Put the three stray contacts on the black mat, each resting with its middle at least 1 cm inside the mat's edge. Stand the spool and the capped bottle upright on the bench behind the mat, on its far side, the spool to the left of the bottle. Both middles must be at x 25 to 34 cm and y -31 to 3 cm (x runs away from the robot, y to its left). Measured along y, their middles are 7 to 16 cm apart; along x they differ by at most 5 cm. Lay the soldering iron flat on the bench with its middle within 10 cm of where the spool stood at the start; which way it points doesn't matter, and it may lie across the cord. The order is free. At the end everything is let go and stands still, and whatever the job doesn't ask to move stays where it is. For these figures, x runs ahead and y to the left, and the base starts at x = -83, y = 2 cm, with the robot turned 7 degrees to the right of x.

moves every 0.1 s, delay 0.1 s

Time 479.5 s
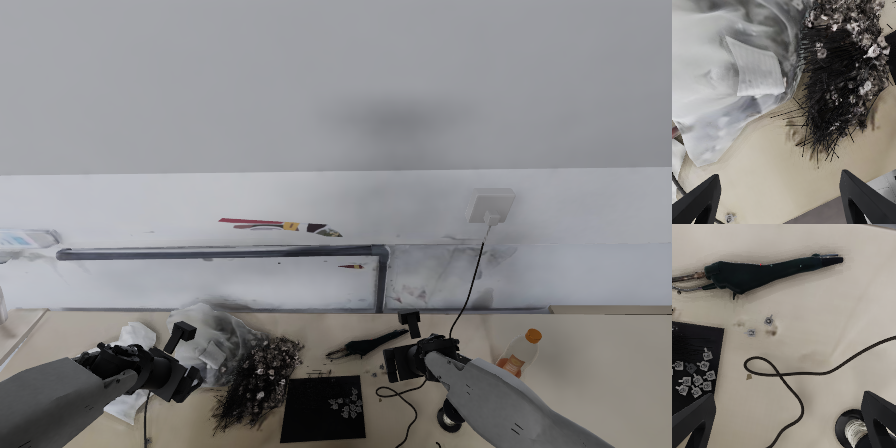C541 R543690344492589545598500518089e618639237 L415687335521591536588498452071e363589227 E500540

R529508483503497500500 L467504484500517501490
R532505487504498499500 L467504485500517501493
R531504487504498499500 L467502485500518501490
R528508482503497500500 L466501486501518502494
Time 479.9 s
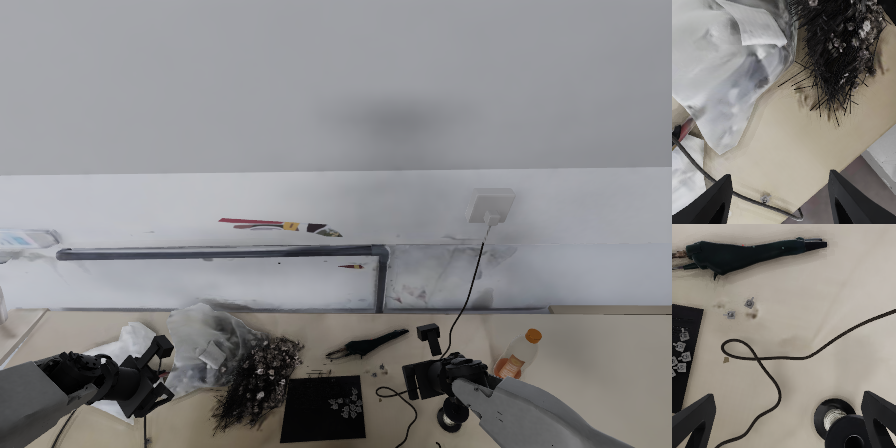C541 R553693338489587549598500522089e632631233 L403689328530591529572498431057e360581225 E500540

R528510480503497500500 L466502486501517502490
R529510480503498500500 L468503485500517501493
R527510483503498500500e525478486 L469503485500518501490
R525510484503498500500e522480487 L470504486500518501494
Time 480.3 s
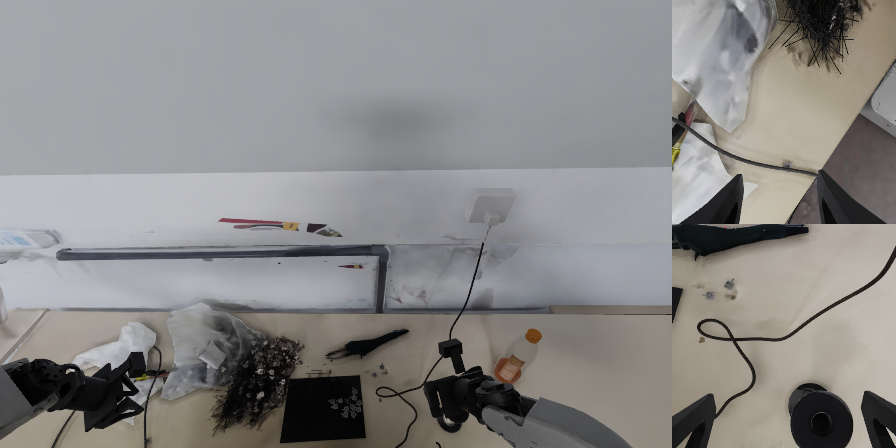C541 R564697330485583553597501526089e643624225 L390691321536591519547499412042e359578224 E500540

R524510487503498500500 L473506487500517500490
R523511487503498500500 L475508489500517500493
R516510492 L480512491500510501500
R509509495 L489515495
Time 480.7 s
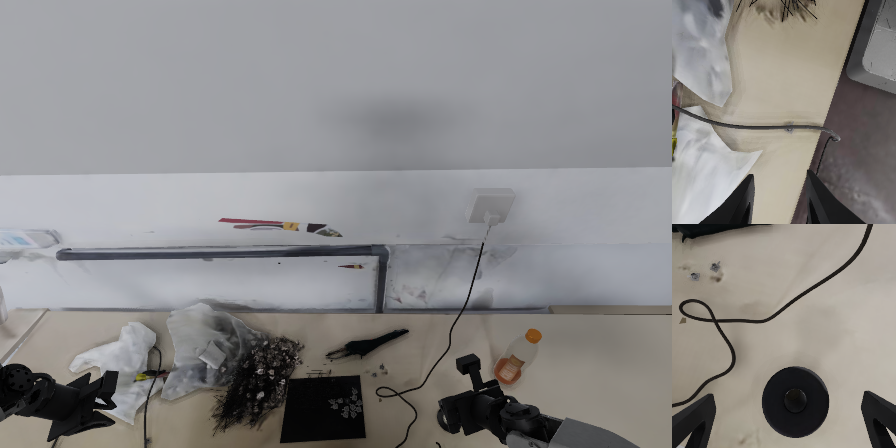C541 R572701326484581556596500529089e649619221 L378694316539592511527500404031e359578224 E500540

R503506498 L494514495
R499504498 L495512496
R499503498 L495509495
R500503499 L497507496
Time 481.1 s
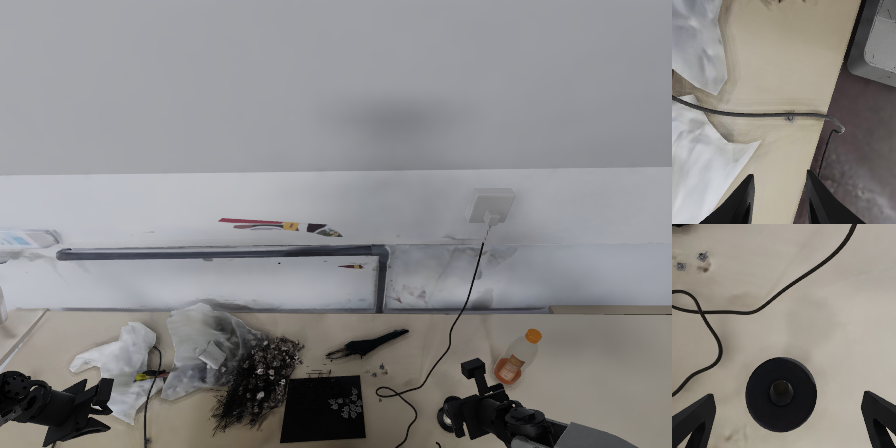C541 R573703326484581556596499528089e649618221 L376699315539592511527500404031e360581224 E500540

R500503499 L499507498
R499504499 L499508498
R498504499 L499508497
R499504499 L499508497
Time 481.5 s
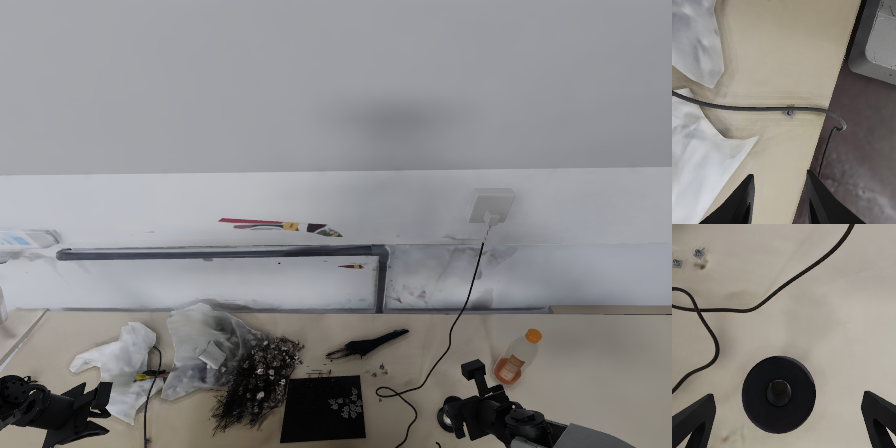C541 R573705326484581556596499528089e649619221 L375701315539591511527500404031e360582225 E500540

R499502500 L499507498
L500505499
L501502499
hold
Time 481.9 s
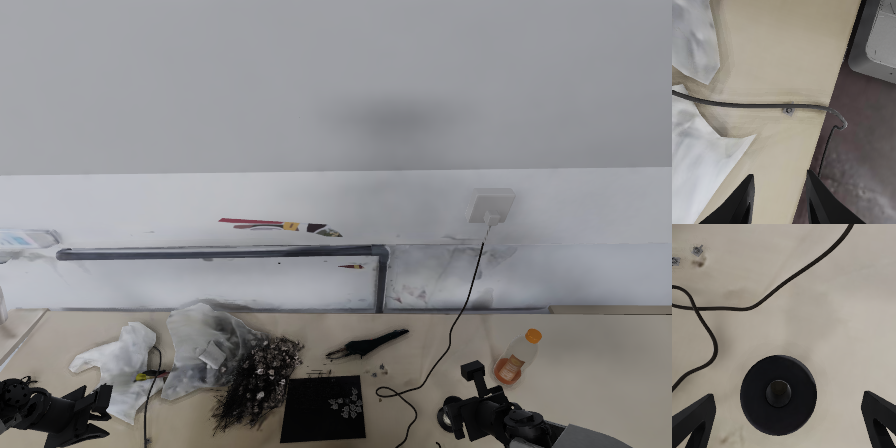C541 R573705326484581556596499528089e648619221 L375703314539591511527500404031e361584225 E500540

hold
hold
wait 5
R499505500
R498511501
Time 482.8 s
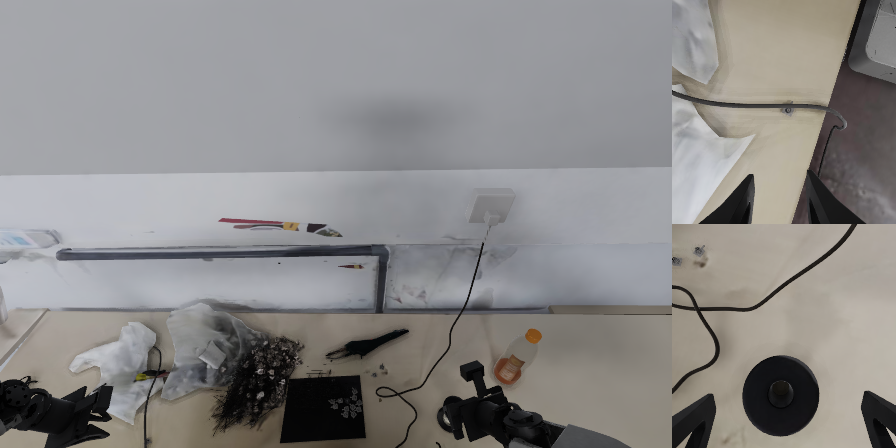C541 R573706326484581556596499528089e648620221 L375703314539592511527500404031e361584225 E500540

R496518502
R495521503
R495518504
R496513505
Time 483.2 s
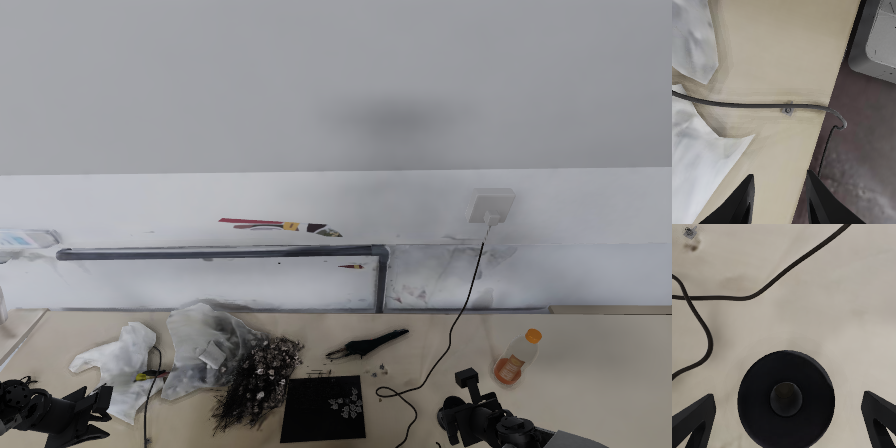C541 R572714325484582555596500529089e645623221 L375703314539592511527500404031e361584225 E500540

R498504505501500501461
R500499504501500500461
R501497503501500500476
R501496503501500500491
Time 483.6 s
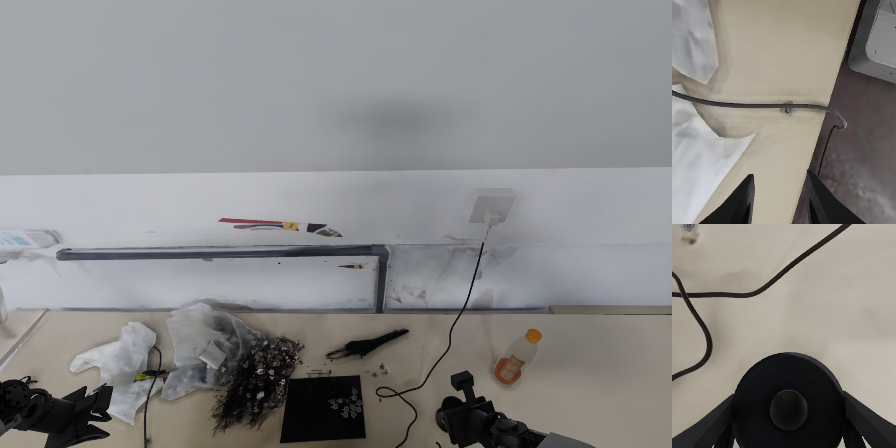C541 R570717326483581556596500529060e643625222 L375703314539592511527500404031e361584225 E500540

R501496503501500500491
R501497503500500500490
R500491502
R500485502
R501476500
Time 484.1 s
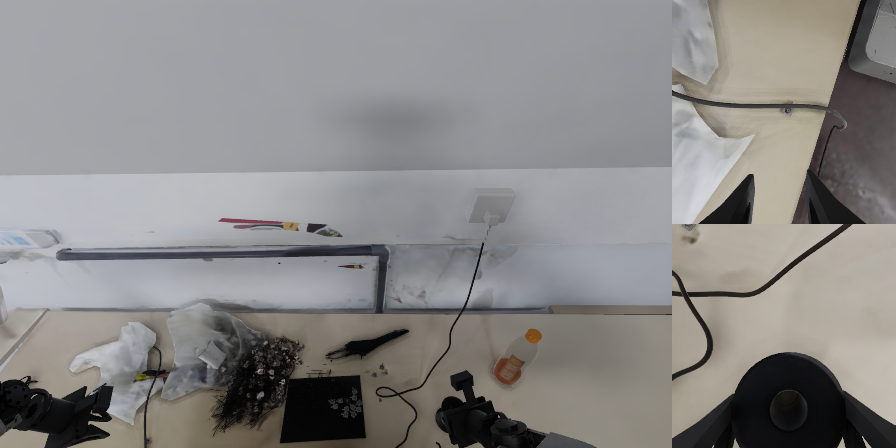C541 R570717325483582555596500529060e643624222 L375703314539592511527500404031e361584225 E500540

R501467503
R502469505
R502477503e505495495
R500488501e501498495
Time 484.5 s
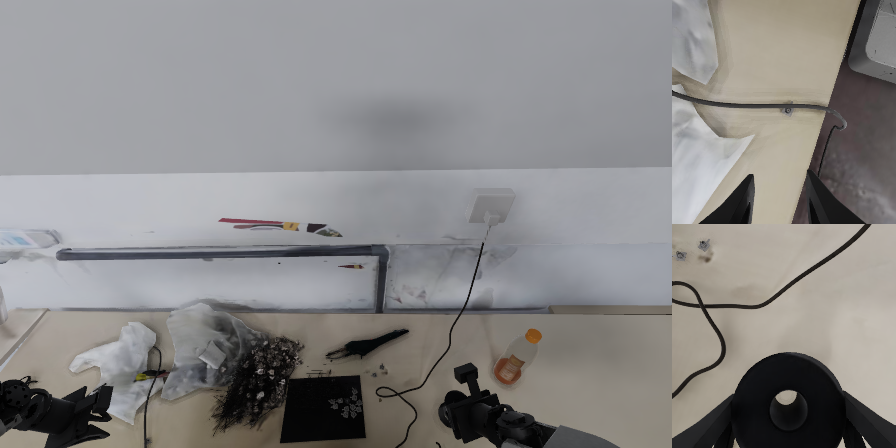C541 R570708326483582555596500529060e646621221 L375703314539592511527500404031e361584225 E500540

R499494500
R499498498
R499498499
R499496501
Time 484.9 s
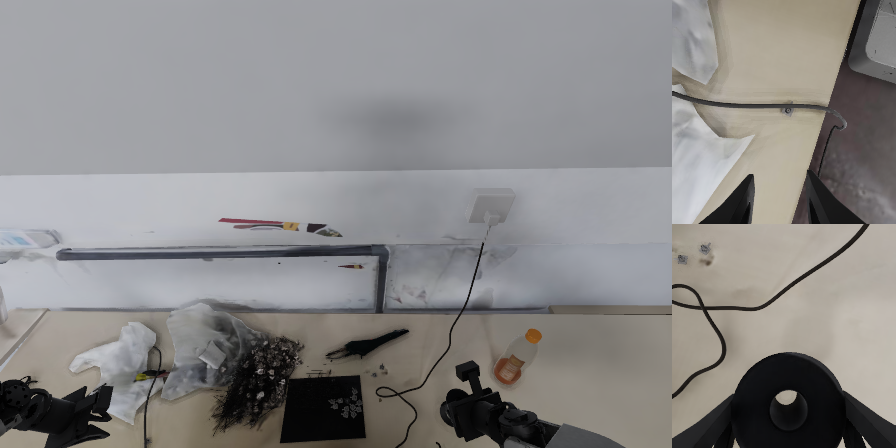C541 R571707325483582555596500529060e647621220 L375703314539592511527500404031e361584225 E500540

R499495503
R499495502
R500497501
R500497501
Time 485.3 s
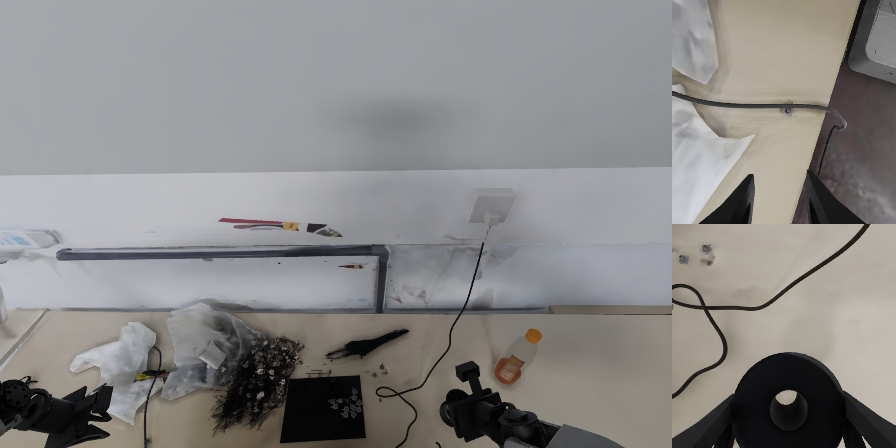C541 R570706326483582555596500529060e646621221 L375703314539592511527500404031e361584225 E500540

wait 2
R494499506500498500505 L501500499498495498500
R487498511501496500500 L503501498496489497500
R479498521501494500500 L504502498494486496500
R471497526500493501500 L504502497494486496500
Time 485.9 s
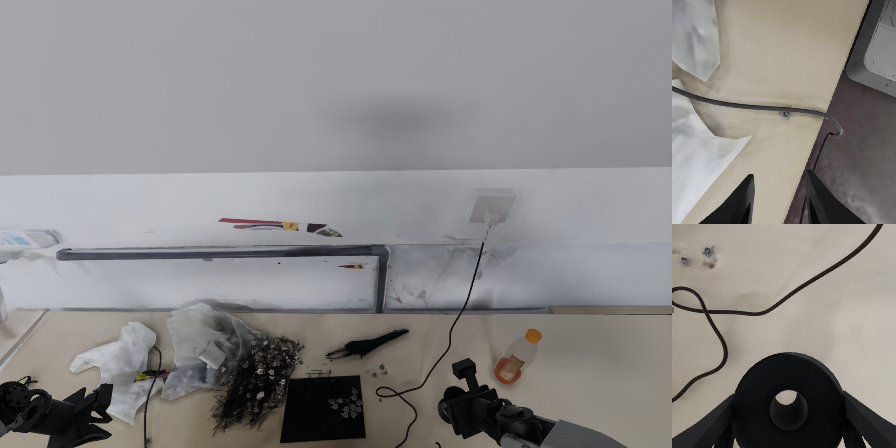C541 R567706329481582554594499534060e644623224 L376704313541591511539494408031e361584224 E500540

R475496524500495501500 L503501500496489497500
R476495525501495500500 L502501499496491498500
R474498524500493500500 L502501499495490497500
R474498525500493500500 L504500500495489497500
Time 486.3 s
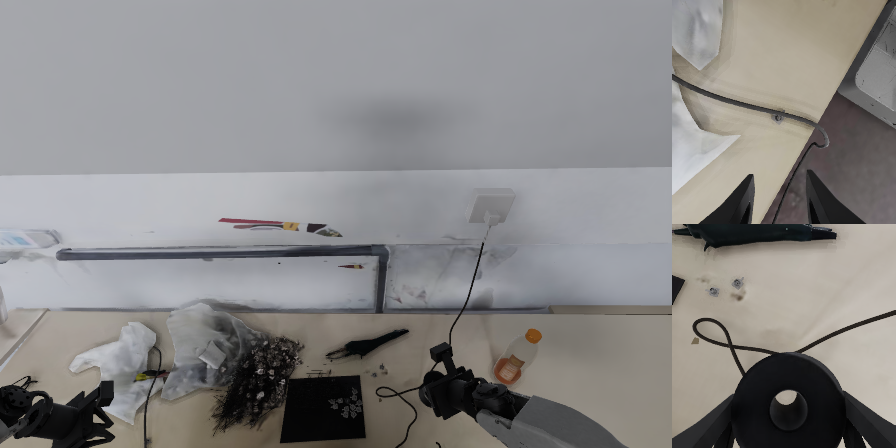C541 R558707338476582552591500542060e638627232 L377705313543590512552486416031e361585224 E500540

R473496528501494500500 L503501500495489497500
R470495529501493501500 L503501499495489497500
R471496528500493501500 L504501499496489497500
R471496528500493500500 L503501499496489497500
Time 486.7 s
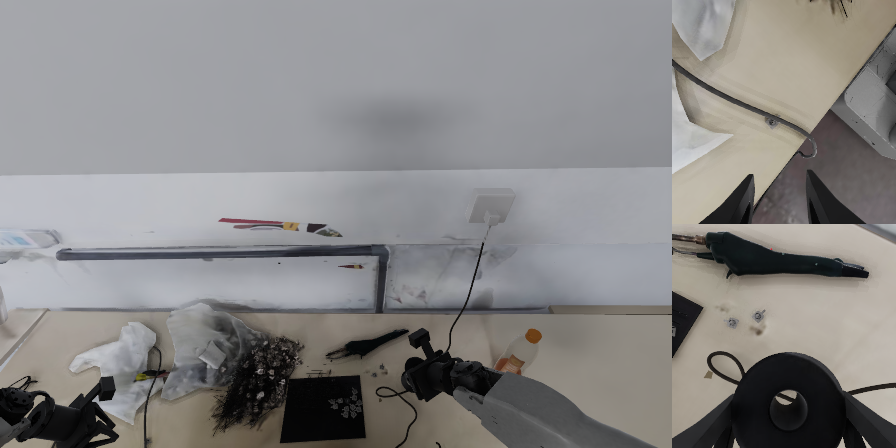C541 R549707347472582550587500550060e632629241 L378706312544589512563479425031e361586224 E500540

R471495529501493500500 L503501499495488497505
R471495528501493501500 L503500500495489497500
R471495528500493501500 L504500499496489497500
R471495529500493500500 L503501499496489497500
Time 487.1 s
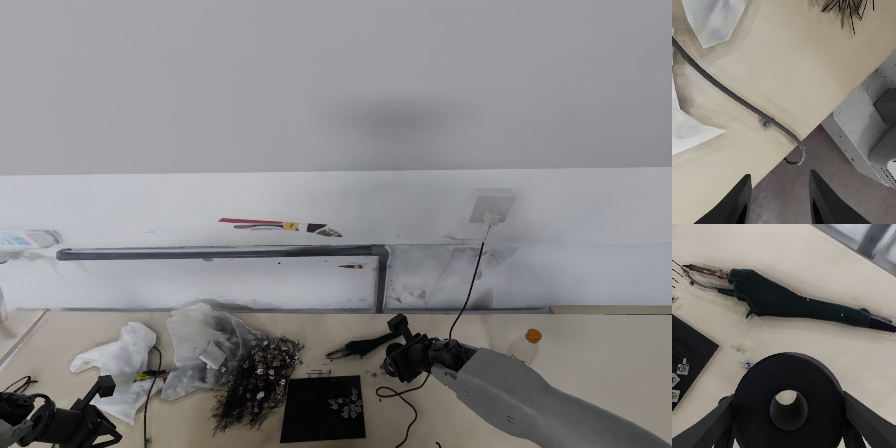C541 R538707357466582547581500558060e624630252 L379707312546588514573472438035e362587223 E500540

R472495529501493500500 L502502498495489497500
R470494528501493501500 L503501499495489497500
R470494528501493501500 L504501500495489497500
R471495528500493500500 L503501499495489498500
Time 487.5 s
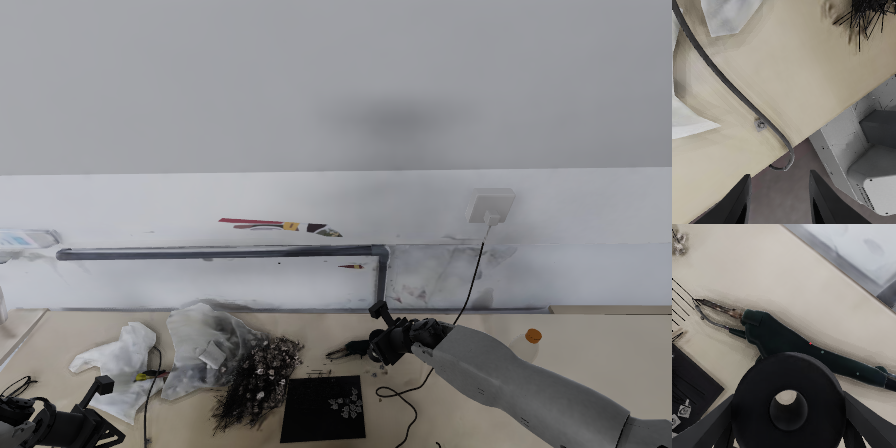C541 R528707367461582543575500567060e614628263 L380708311547587515580465452035e362587223 E500540

R470494529500493500500 L503501500496489497500
R469493530501493501500 L503501499496489497500
R469492529501493501500 L503501499495489497500
R470496528501493500500 L504501499495489497500
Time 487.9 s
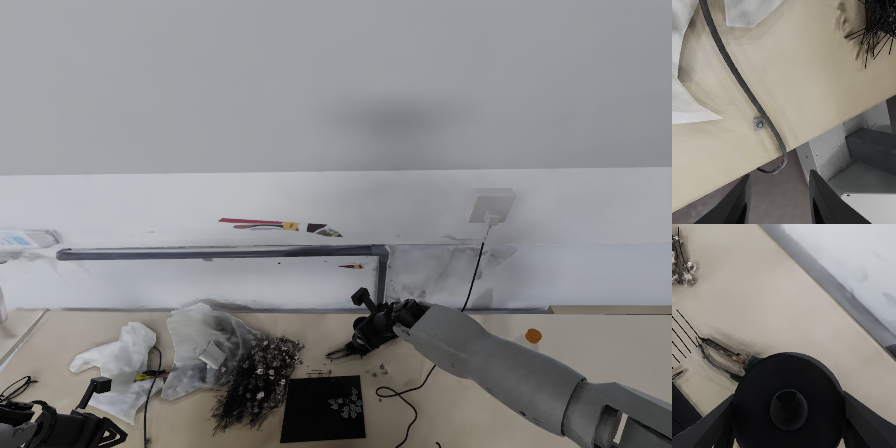C541 R518707377457582539567500574060e603626274 L380709311547586518586459469035e362588222 E500540

R469499528501493500500 L504501500495488496500
R472499525501495501500 L504501500496489497500
R474506522500495501500 L503502499495488497505
R476516519500495501500 L504502499493486496505e503506494
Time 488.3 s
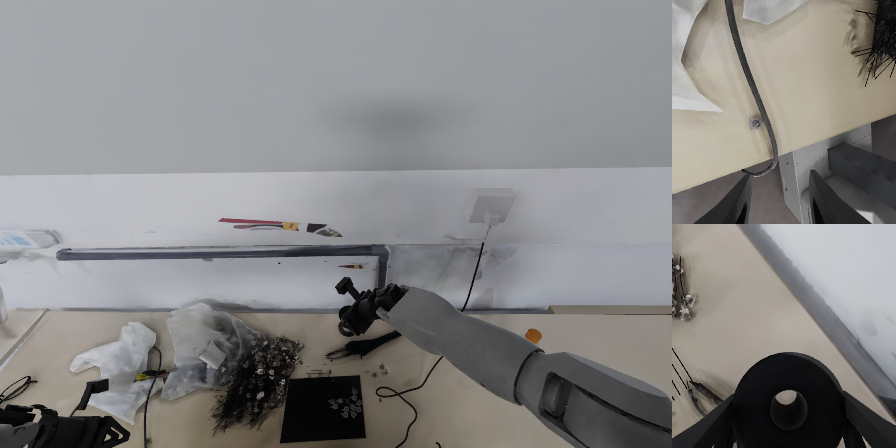C541 R508708387453581535560500580060e589623283 L381710311548586520588454487036e362589221 E500540

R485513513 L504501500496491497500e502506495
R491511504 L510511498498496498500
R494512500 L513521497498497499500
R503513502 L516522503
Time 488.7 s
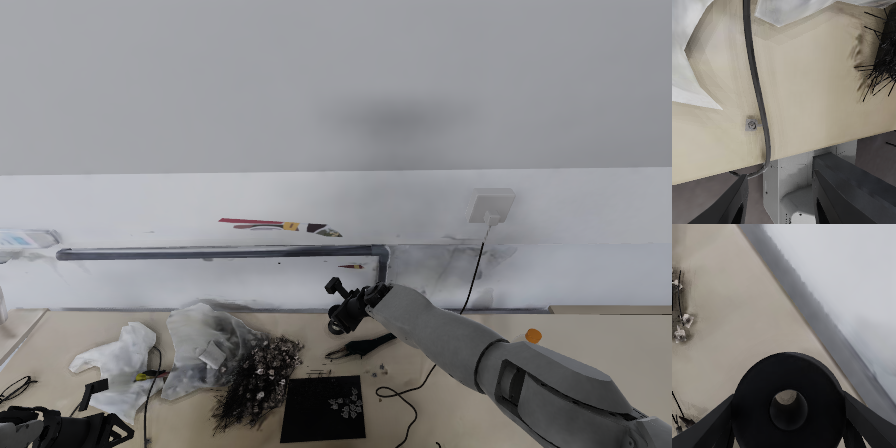C541 R502715391451581534557500582060e575621287 L384713312547585521588452499039e364593220 E500540

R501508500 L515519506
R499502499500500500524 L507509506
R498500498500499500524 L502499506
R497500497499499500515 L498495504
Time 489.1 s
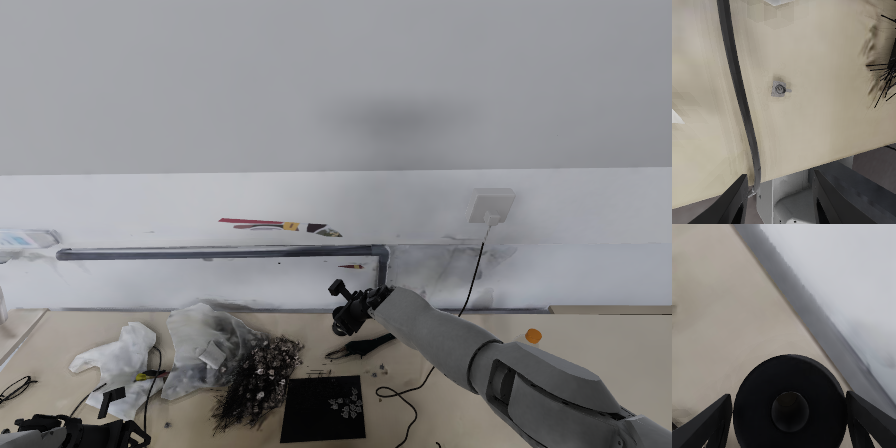C541 R503717392452581535557499582082e573622287 L389720312549585521587450500039e367599221 E500540

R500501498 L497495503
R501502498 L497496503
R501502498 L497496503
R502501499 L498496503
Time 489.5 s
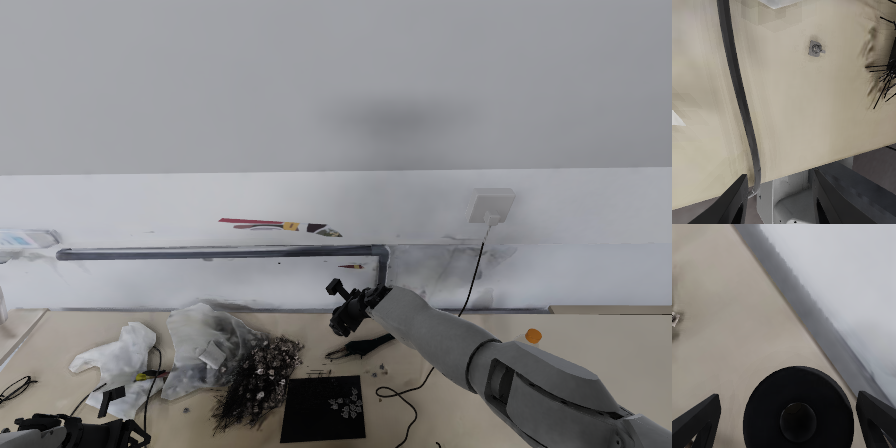C541 R502716392451580534557499582083e573621287 L388720312549585521587450500039e367599221 E500540

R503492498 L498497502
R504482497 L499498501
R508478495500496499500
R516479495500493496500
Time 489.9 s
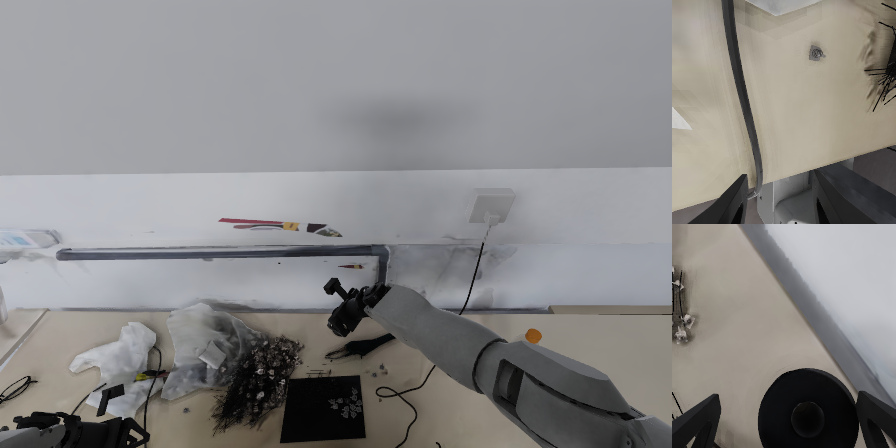C541 R501712390451581533555500583083e577621287 L388719312548585521587450500039e367599221 E500540

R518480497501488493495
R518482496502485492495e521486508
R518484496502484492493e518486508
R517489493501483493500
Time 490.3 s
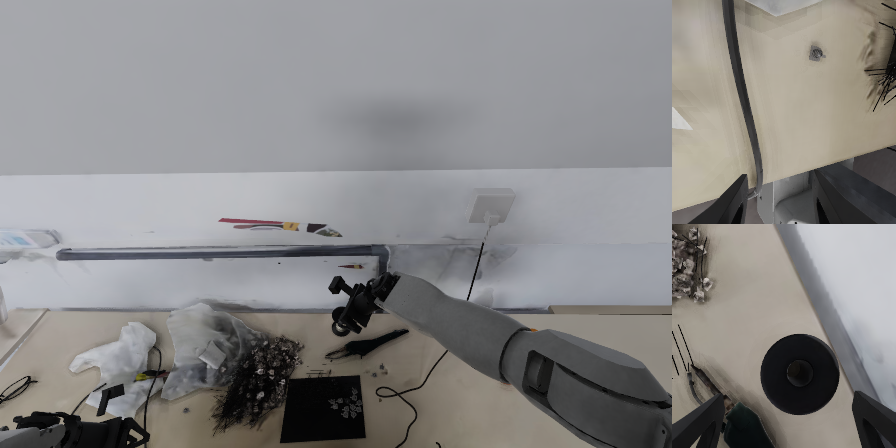C541 R507706387453585524539495592077e586617290 L388719312548585521587450500039e367599221 E500540

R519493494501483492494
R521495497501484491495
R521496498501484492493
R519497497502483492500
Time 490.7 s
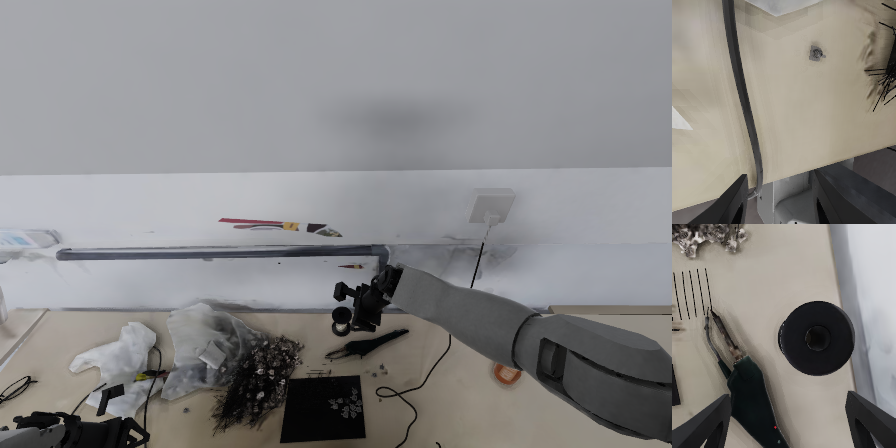C541 R513705382459590513514493599069e591611293 L388719312548585521587450500039e367599221 E500540

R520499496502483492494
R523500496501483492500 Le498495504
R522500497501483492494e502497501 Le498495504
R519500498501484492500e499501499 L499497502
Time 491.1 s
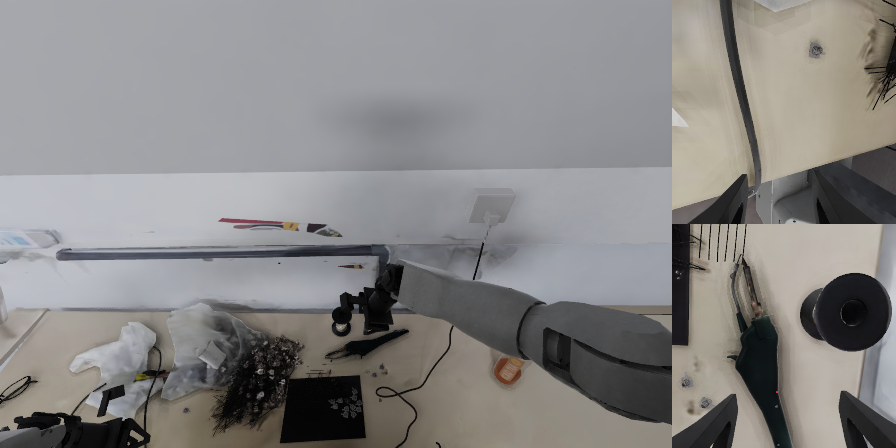C541 R521706379467594504487492599061e592607295 L388720312549585520587450501039e367599222 E500540

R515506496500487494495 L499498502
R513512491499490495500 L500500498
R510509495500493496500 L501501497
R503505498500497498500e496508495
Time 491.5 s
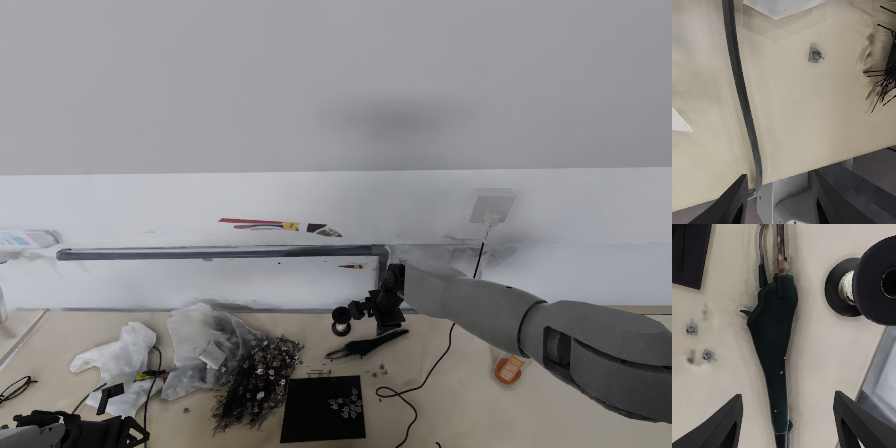C541 R528709377476597499468493595055e592607295 L388719312549585520587450501039e367598222 E500540

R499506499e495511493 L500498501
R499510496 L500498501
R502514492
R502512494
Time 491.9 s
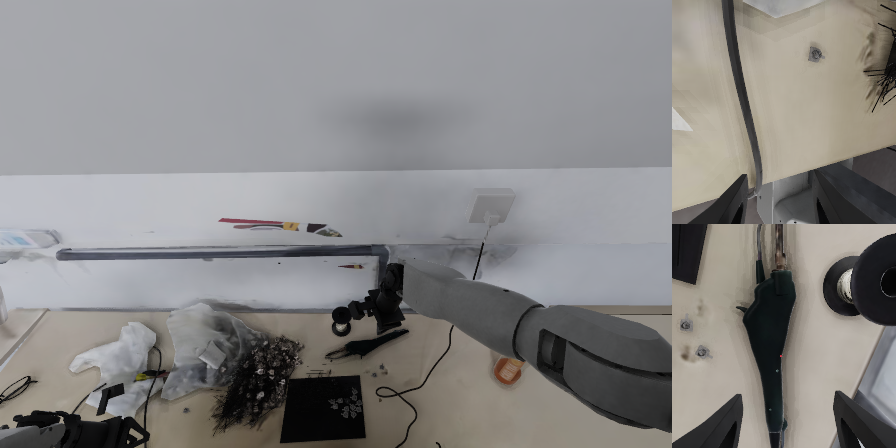C541 R528710378476597499468493595055e590609294 L388719313549585521587450501039e367598222 E500540

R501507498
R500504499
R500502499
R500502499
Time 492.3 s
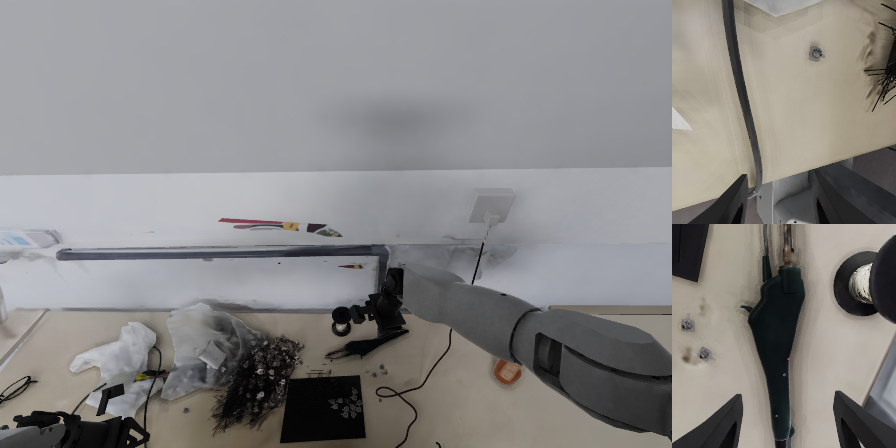C541 R528712378476597499468493595055e589610294 L388719312549585521587450501039e367598222 E500540

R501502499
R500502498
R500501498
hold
